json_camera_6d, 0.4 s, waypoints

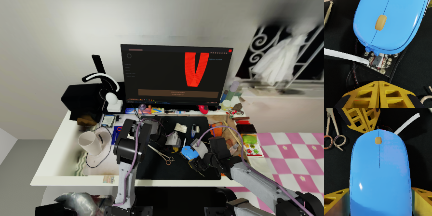R 171 252 770, -46 18 87, 70 -52 48, 61. L 79 231 839, 77 56 31, -29 74 -61, 0. Camera 812, 1 -64 -77
{"right": {"position": [0.171, 0.252, 0.770], "rotation": [-0.545, -0.831, -0.109, 0.704, -0.525, 0.479], "gripper": 0.061}, "left": {"position": [0.079, 0.231, 0.839], "rotation": [0.574, -0.376, -0.728, -0.292, 0.737, -0.610], "gripper": 0.000}}

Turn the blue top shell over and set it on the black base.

{"right": {"position": [0.169, 0.250, 0.778], "rotation": [-0.544, -0.829, -0.131, 0.707, -0.537, 0.460], "gripper": 0.055}, "left": {"position": [0.075, 0.236, 0.844], "rotation": [0.603, -0.374, -0.705, -0.282, 0.727, -0.626], "gripper": 0.000}}
